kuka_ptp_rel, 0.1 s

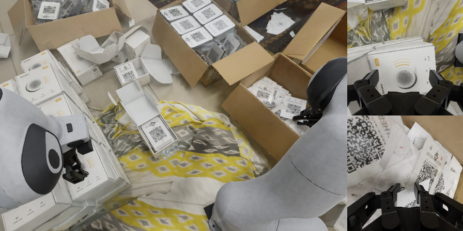R joints -45 30 -32 -118 50 116 76, 216 -678 77, 41 33 -85, 66 53 53, 28. L joints 0 -39 1 -153 -1 113 45, 332 200 310, -1 -1 -100, -100 0 1, 85. Camera 111 6 865, 40 -18 -90, -39 -92 1

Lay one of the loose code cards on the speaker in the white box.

R: PTP_REL {A1 0.27, A2 -0.93, A3 -0.27, A4 -0.28, A5 -0.37, A6 -0.52, A7 0.47}
R: GRIP(0.1)
